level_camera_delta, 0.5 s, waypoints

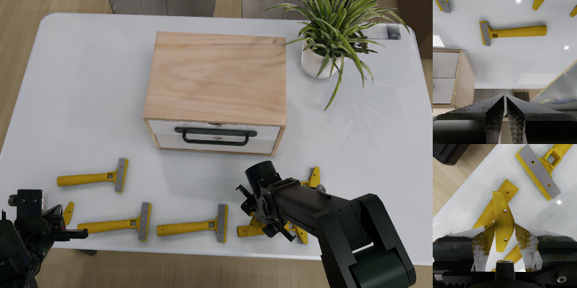R 103 899 178, -7 100 3, -69 -8 72, 29. L -332 734 162, 1 67 75, -100 -1 1, 3. Camera 969, 0 92 39, 100 1 0

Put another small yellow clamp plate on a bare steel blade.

R410505498501416501489 L500500500500500500499
